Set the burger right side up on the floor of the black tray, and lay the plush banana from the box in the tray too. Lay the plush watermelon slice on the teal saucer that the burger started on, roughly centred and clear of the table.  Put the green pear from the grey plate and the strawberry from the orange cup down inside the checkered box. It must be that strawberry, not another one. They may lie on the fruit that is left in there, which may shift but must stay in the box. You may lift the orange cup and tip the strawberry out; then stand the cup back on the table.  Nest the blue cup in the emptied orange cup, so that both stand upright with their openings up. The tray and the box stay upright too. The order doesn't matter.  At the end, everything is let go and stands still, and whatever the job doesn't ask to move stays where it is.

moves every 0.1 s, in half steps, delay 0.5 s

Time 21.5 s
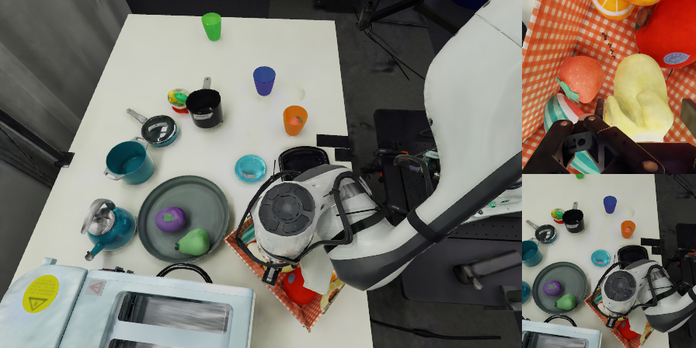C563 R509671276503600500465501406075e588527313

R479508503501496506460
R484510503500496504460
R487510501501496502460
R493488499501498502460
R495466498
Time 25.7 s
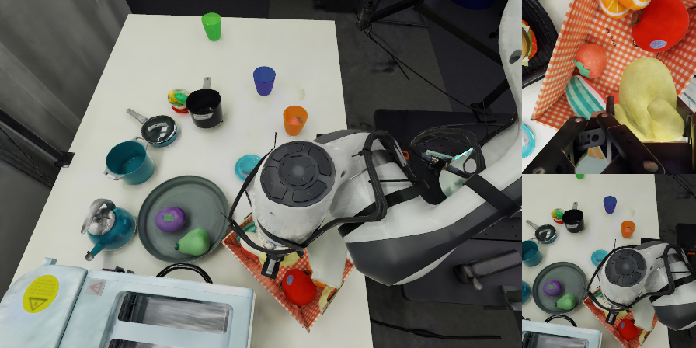C563 R507646277500600500467500405057e601518316

R552478604516466491490
R558484606517466490490
R559490609517464490490
R561492608517464490490
R558494607517466490490
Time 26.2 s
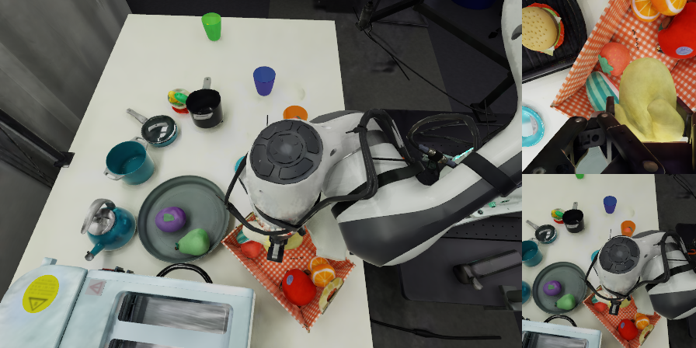C563 R509644286506600503482504402057e603517318

R558498607517466490490
R558502606517464490490
R557504604515464489490
R556510602515464489490
R555514600515464489490
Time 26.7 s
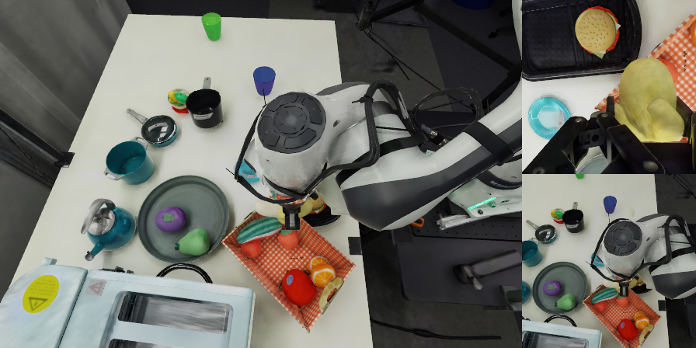C563 R516644303511599512503512401057e607515321

R552516597516466491490
R545526594514464491490
R539536590515464493490
R532540584513464494490
R527556573513464494490
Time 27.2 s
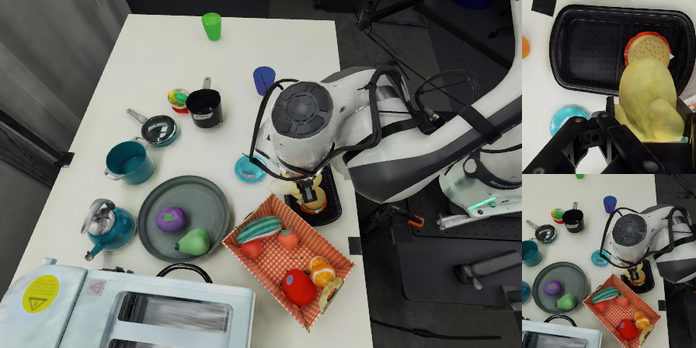C563 R523647320515596522525518405057e609514323

R523570564510464493490
R522576556510464493490
R516558539506474495490
R508554527506478495490
R501548517505480497490
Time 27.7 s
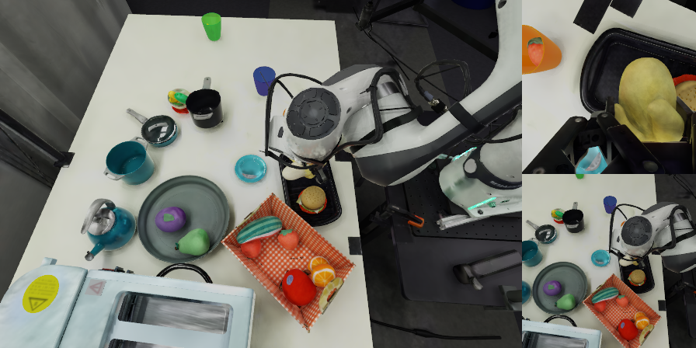C563 R531653336517593534546523414057e608514325

R498546514505480497490
R498542514506482499490
R496536511504488500490
R495530509503492503490
R494524505503496505490
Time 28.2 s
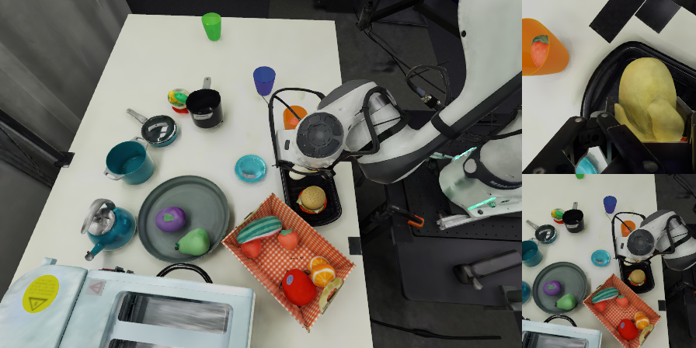C563 R535664343516590541561524424057e602517326

R494522505503498505490
R494520505503500505490
R493520503503500505490
R493518503503500507490
R493512503503500507490
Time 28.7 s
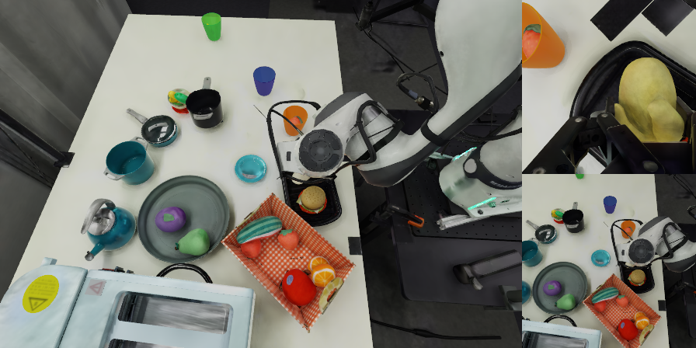C563 R536672344515588544568523430057e597520326

R493508503503500507490
R493504503502500508523
R493504503501500506523
R493504503503500505523
R495504503503500505516
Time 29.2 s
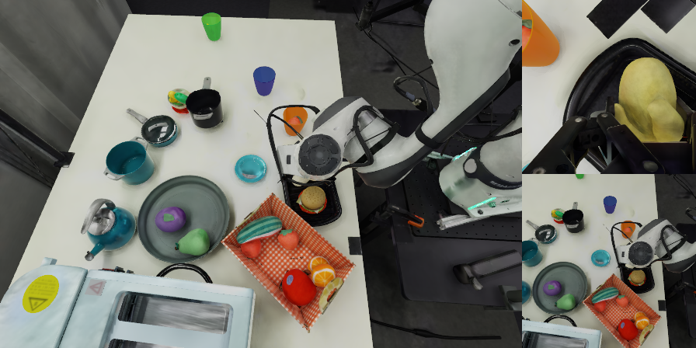C563 R536675344516588544568523430057e594521326

R495502503503500505507
hold
hold
hold
hold
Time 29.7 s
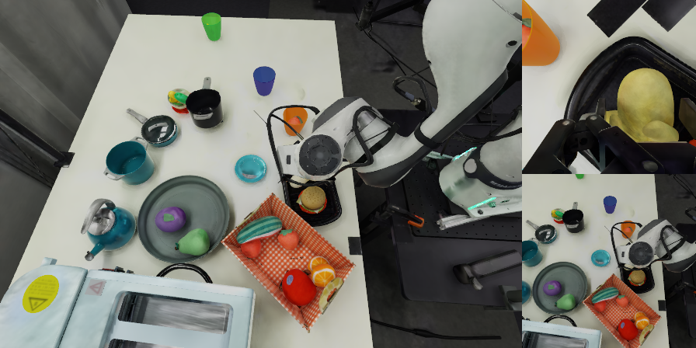C563 R536675345515588544568524430076e594522326

hold
hold
hold
hold
hold
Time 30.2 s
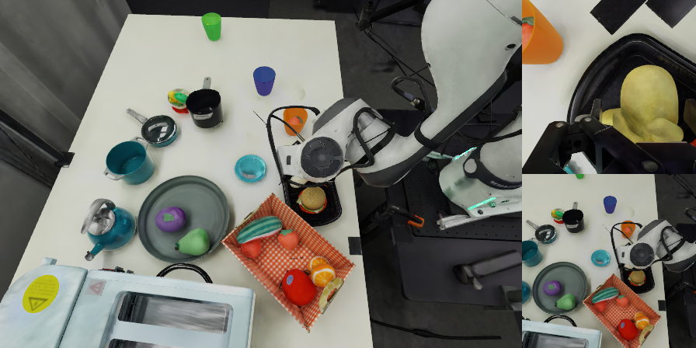C563 R535676345513588545567526431080e595521325

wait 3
R499472487
R495448474
R484410452498502510500
R482380433495504518500
R484384422493506523478
R487398420494508525478
R489420419494510525481
R496446438495508518491
R487462433492508517500
R480472428491508519500
R470474417489510525500
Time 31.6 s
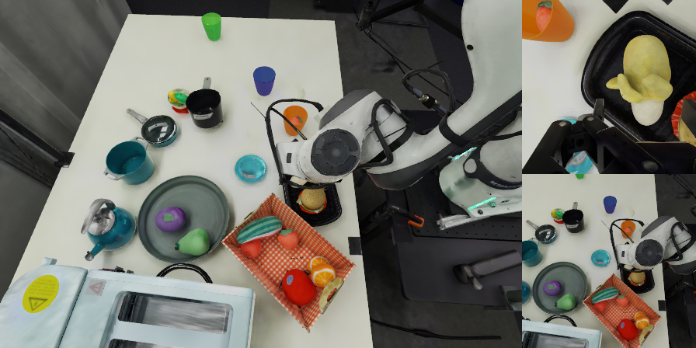C563 R528663335502591542564531430071e603516324

R474480430491508519500
R467482429494506520500
R458486429493506523500
R450488420493506528500
R456494432495506522500
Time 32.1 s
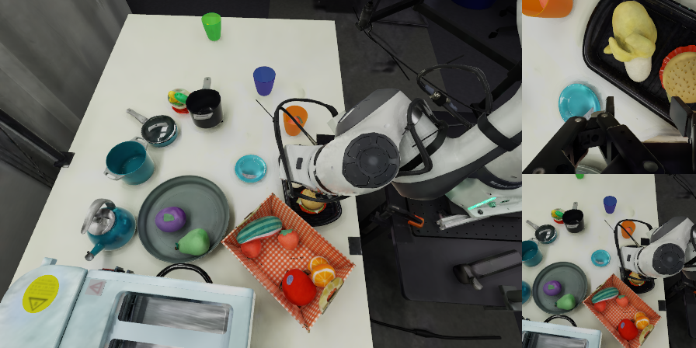C563 R524653323490592539556537426057e612512322

R453510431495506522500
R450522435494506520500
R447530438496506520500
R450532444494506516500
R455526455497506512500
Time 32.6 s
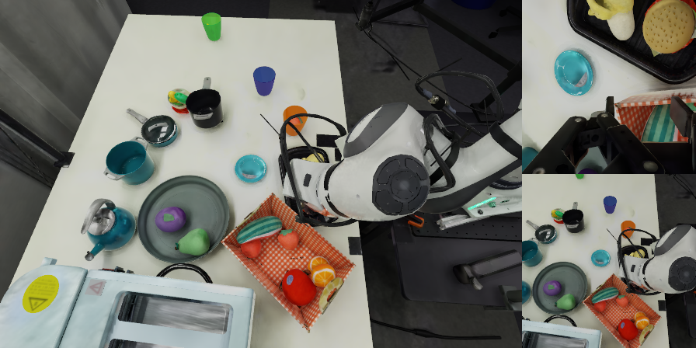C563 R518650308476591534546542422057e612513320

R461528467496504511500
R466528478498504510500
R469528486497502508500
R473528490499502507500
R474526492499502507500
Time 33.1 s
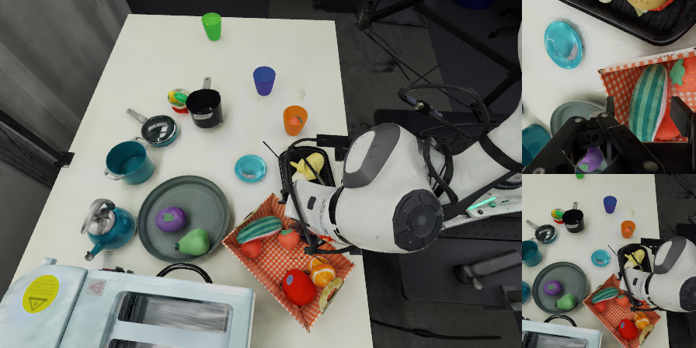C563 R513653299466589532539544419057e608514318

R474524492499502507500
R473524490499502507500
R474520492
R477514493
R480510494
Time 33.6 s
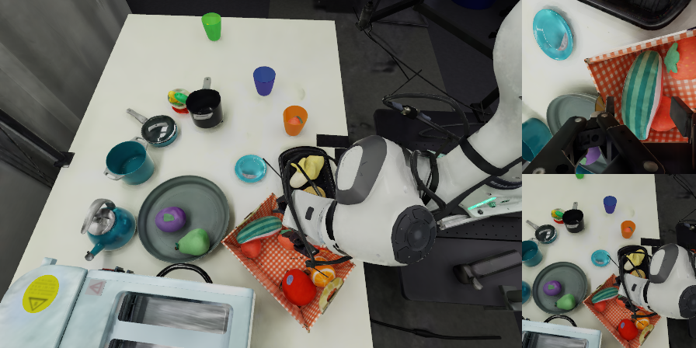C563 R509657295461587531535545418057e603517316

R480506496
R483504497
R483504497
R486504498
R490504498
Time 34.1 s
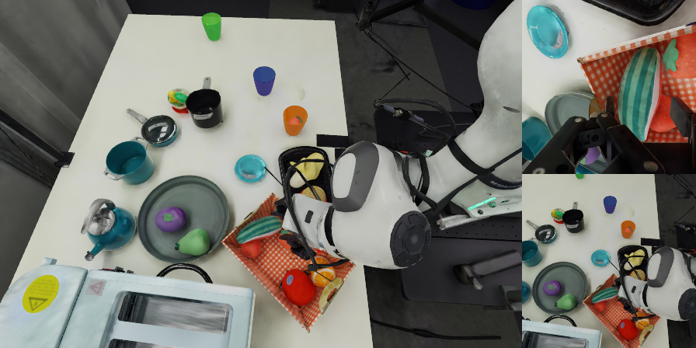C563 R508660295459586530533545417057e601518315

R495504498
hold
hold
R502498504
R502496504
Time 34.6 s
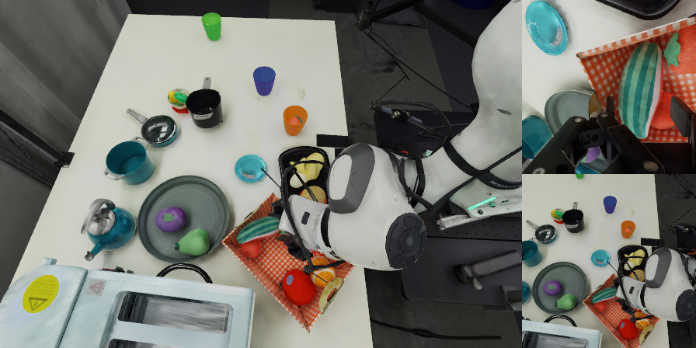C563 R506660294459586530533545417057e599519315

R502496504
R502496504
R503496503
R503496503
R503496501
R503496503
R503496503
R503496501
R503496501
R503496503
R503496501
R503498501
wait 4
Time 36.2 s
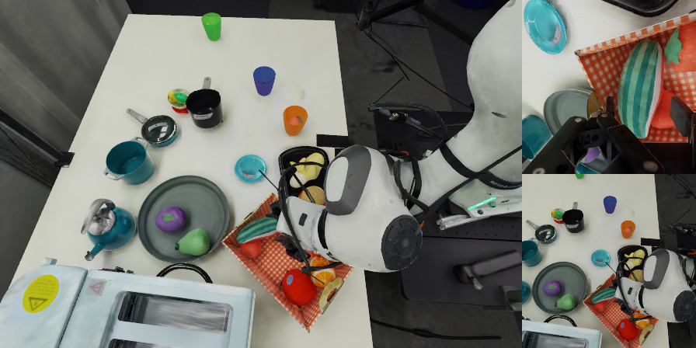C563 R506660294459586531533545417057e599520314

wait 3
R486522504501502497500
R472544511503504497500
R463566515502506495500
R453586517501508493500
R460574514499506494500
R471556509
R476546500
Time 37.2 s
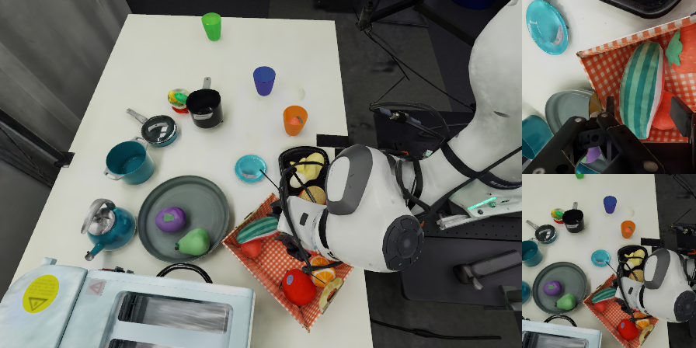C563 R506661295459586531533546417057e598520314

R477540493
R481542493
R488546492
R490540492
R490532492
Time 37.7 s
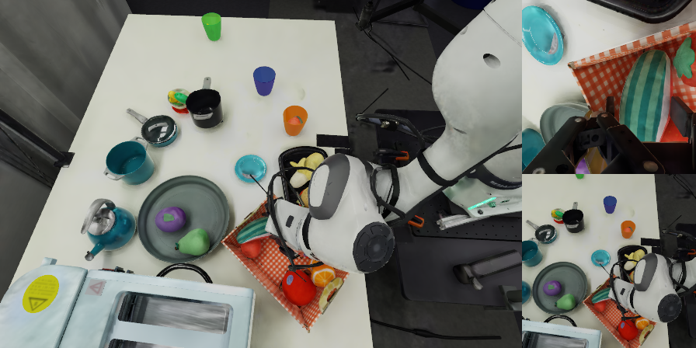C563 R503669298463586534531546417057e591525313

R485524491498498501460
R485518491498498501460
R485518491498498501460
R486520493498500501460
R489520494497500499460
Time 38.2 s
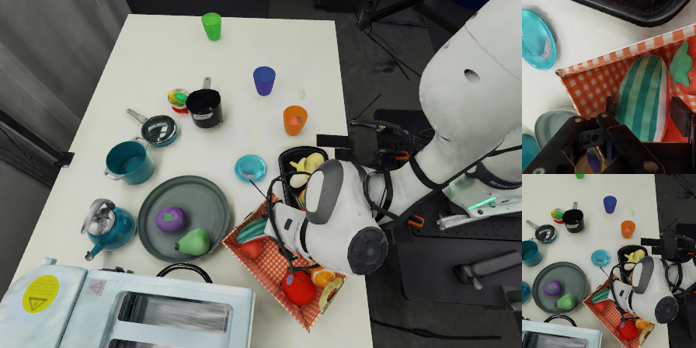C563 R503673298463586535531546417057e589527312

R491518495497500499460
R500494491
R507472486
R513434481
R521398479
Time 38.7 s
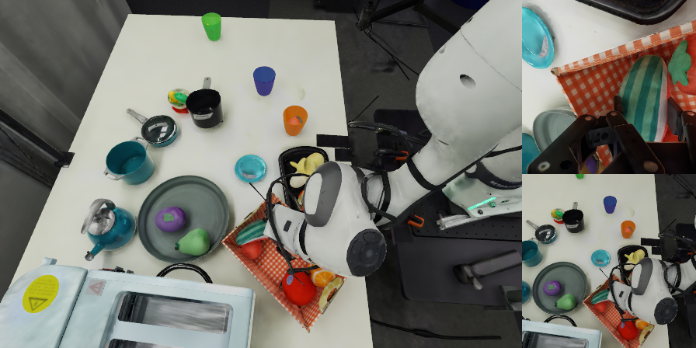C563 R502674297463586535531547417044e588528312

R522366485
R527348501
R531360510
R534378517505498496490
R534422522504498494490
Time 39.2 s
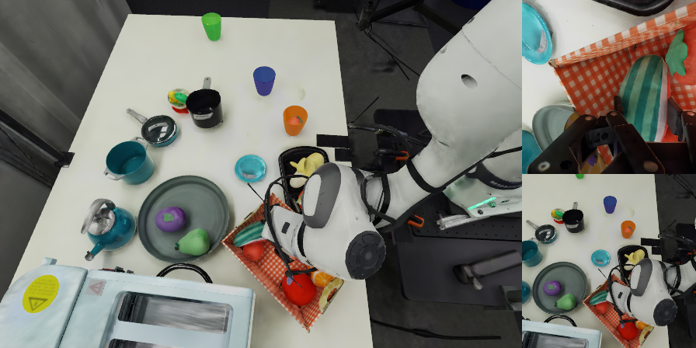C563 R501672295462586534530546416044e589527312

R533456520502498495490
R531482519501498493490
R528492518501498493490
R524494513501498493490
R521490512501498493490
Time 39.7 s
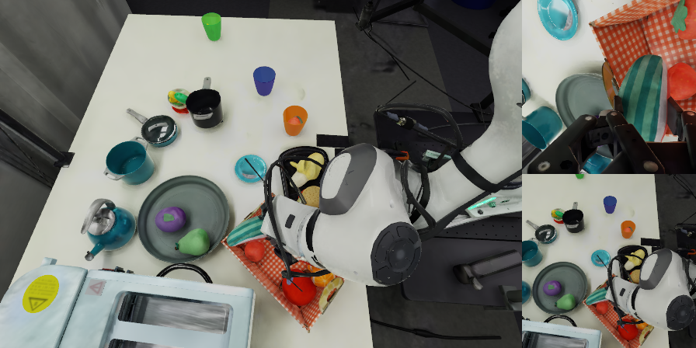C563 R500649291461586533529546416044e602518314

R516488510
R512488508
R507492506
R505498502
hold
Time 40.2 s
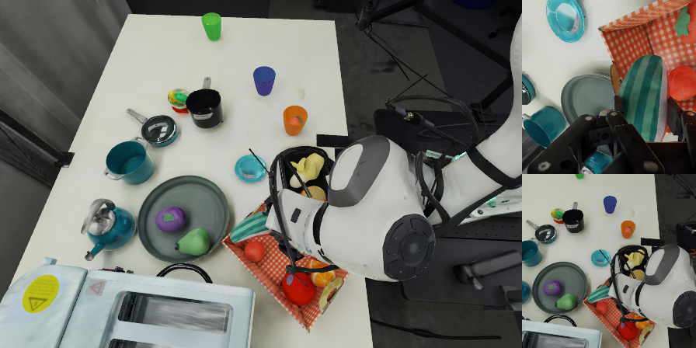C563 R502647293462586533530546417043e605516315

hold
R497502499
R495502498
R495502498
R495502498
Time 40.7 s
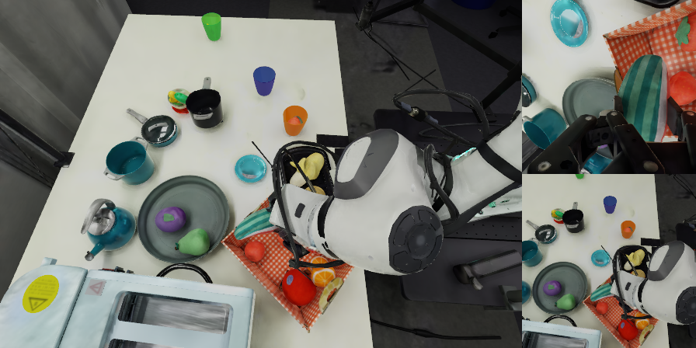C563 R505645294463587534532546417043e608515316

R495502498
R495502498
R495502498
R495502498
R495502498
R497502499
R497504499
R497504499
R497504499
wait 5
R501488511495508498490
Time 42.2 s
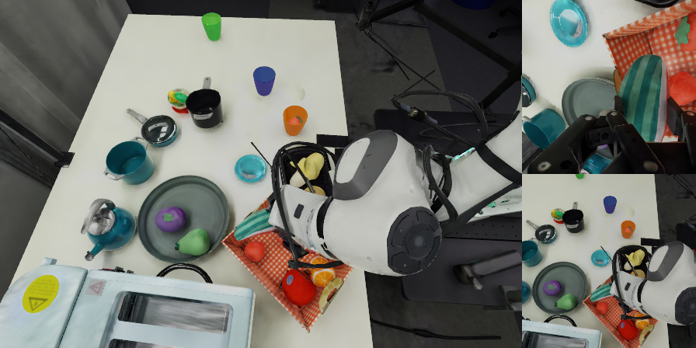C563 R504645294463587534532546417043e607515316

R498478519490516498490
R490472544482526495490
R485468568479534492490
R483472587474538492490
R482478594474540492490
R484490593472542491490
R484498589472542491490
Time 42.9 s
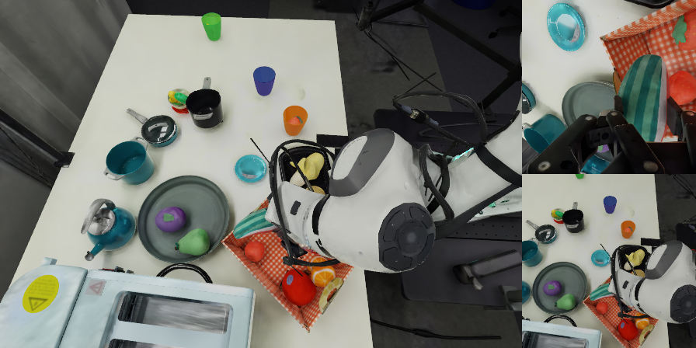C563 R504645295467589532526541413043e607515317

R482508585470542492490
R480516584472542491490
R477528583472542491490
R474536582472542491490
R469546580471542489490
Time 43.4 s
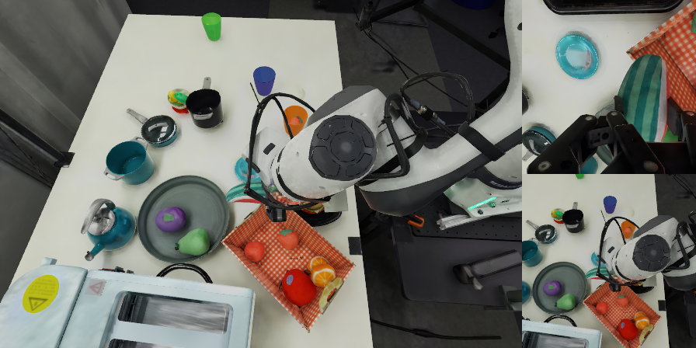C563 R501643310480595525504526403043e607515321

R465550578471542489490
R466558573473544488490
R467564568473544488490
R472572559471544489490
R476578553471542489490
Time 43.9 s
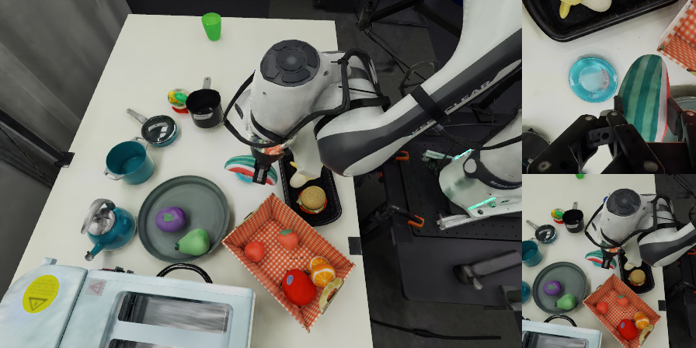C563 R498647327492599508474505404043e601517327

R480584542471542489490
R481582531473540490490
R484564518479530492490
R486554509481526493490
R488542503482524495490
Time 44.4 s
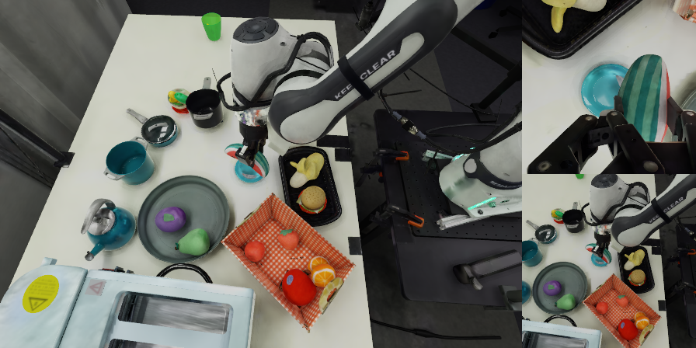C563 R494657339499600492449492414043e592524333

R489536501485522496490
R495532503489516496490
R497526503495510498490
R498522501497506499490
R498520501
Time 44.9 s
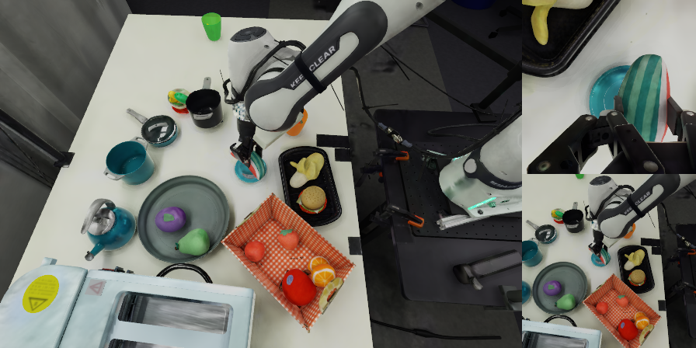C563 R493670344501597477431484430043e583532340

R498518501
R498520505
R498520505
R496516506
R496514506
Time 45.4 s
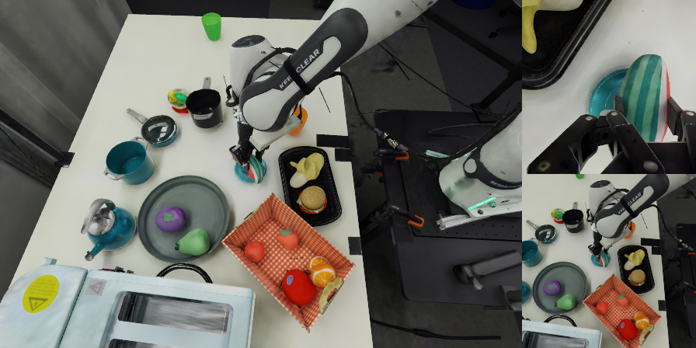C563 R493676344501596472426482435043e580536343

R497514508
R497514508
R497514508501502502527
R497512508501502502527
R499512507501502502527
R498508505501502502520
R496500502501500502510
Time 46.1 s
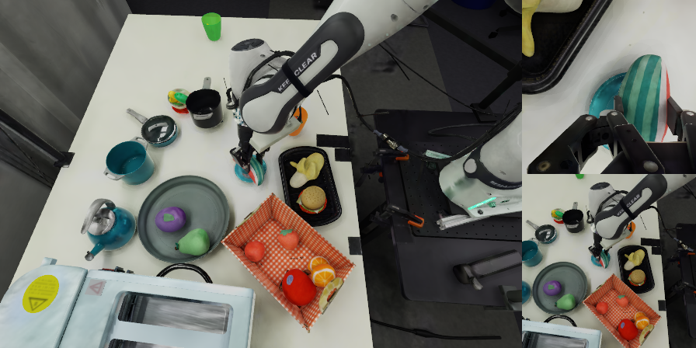C563 R493678343502596471425482436043e579537343

R496492500
R497490499
R500492500
R503494501
R504494500
